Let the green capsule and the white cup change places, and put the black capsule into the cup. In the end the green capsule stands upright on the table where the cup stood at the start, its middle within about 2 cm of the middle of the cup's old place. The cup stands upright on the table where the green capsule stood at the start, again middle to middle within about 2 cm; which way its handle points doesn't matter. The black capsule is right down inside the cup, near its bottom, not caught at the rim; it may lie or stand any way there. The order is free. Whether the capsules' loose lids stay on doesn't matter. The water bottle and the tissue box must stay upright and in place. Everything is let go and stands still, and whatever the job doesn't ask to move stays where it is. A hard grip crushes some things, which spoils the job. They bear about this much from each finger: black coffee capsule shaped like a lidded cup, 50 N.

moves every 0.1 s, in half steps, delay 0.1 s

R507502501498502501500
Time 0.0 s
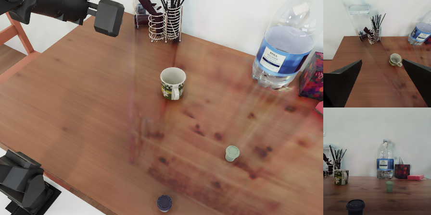C552 R468577375539562568587498451087

R531508501495508503500
R564518503491516505500
R596530499487524510500
R623546490484530512500
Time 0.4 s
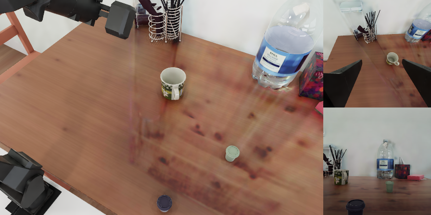C552 R477580376542566562583498445086

R644560478481536515500
R659576460481540520500
R668586439481542523500
R666598420482542524500
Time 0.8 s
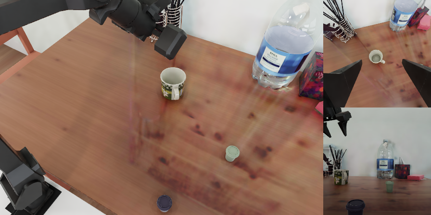C552 R506594370547579540567498426086

R657606399484542525500
R641610383486540524500
R620608379491536524500
R596600381492534523500
